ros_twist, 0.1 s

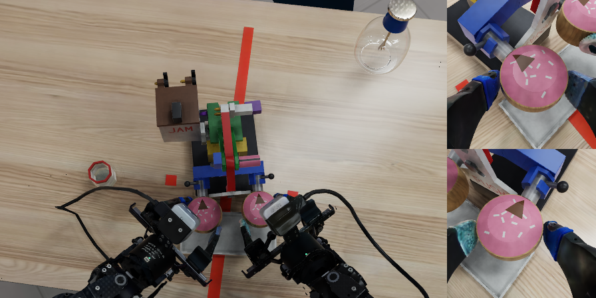R 243 -62 69, 62 56 -55, 68 -73 2, 60. L 224 28 68, 70 -52 -49, -60 -80 -3, 60. Camera 60 -25 895, 32 4 -95, 12 -99 0

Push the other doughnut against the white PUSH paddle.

right_twist: {linear: {x: 0.000, y: 0.000, z: 0.000}, angular: {x: 0.00, y: 0.00, z: 0.00}}
right_gripper: {position: 0.058}
left_twist: {linear: {x: 0.000, y: 0.000, z: 0.000}, angular: {x: 0.00, y: 0.00, z: 0.00}}
left_gripper: {position: 0.057}
